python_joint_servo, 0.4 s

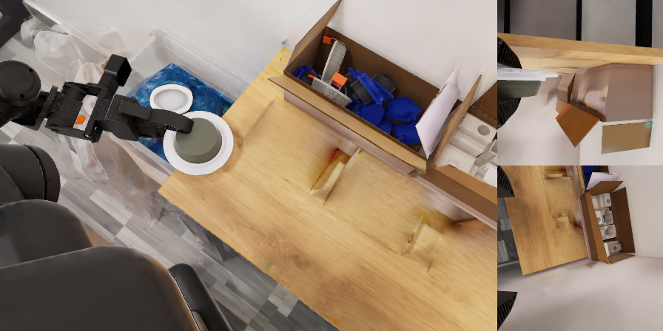R joints -45 -171 -3 -117 -170 69 7, 264 -229 447, 57 9 -81, 15 -99 0, 94. L joints 49 30 42 -107 108 66 -35, 244 318 40, 70 -71 -1, 0 -1 100, 30. Camera 167 -4 674, 20 30 -93, 83 -55 0
right.servo_j([-0.788, -2.980, -0.051, -2.044, -2.969, 1.203, 0.115])
right.gripper.move(0.094)
left.servo_j([0.864, 0.532, 0.735, -1.874, 1.884, 1.147, -0.614])
left.gripper.move(0.030)

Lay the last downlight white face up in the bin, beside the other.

left.servo_j([0.908, 0.480, 0.832, -1.916, 1.751, 1.108, -0.713])
left.gripper.move(0.000)
